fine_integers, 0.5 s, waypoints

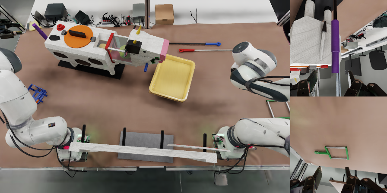R 278 -652 242, -23 -68 -70, 97 -12 -20, 46. L 624 794 368, 38 -82 -42, 91 42 1, 59. Camera -85 10 1040, 35 2 -94, 0 -100 -2
27847,-65192,24206,18814,18056,-9679,4552,62354,79406,36777,11274,17469,-7053,5899

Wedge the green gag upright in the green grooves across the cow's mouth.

24709,-71038,22795,23201,15840,-7942,5031,62354,79404,36778,11278,17470,-7053,5864
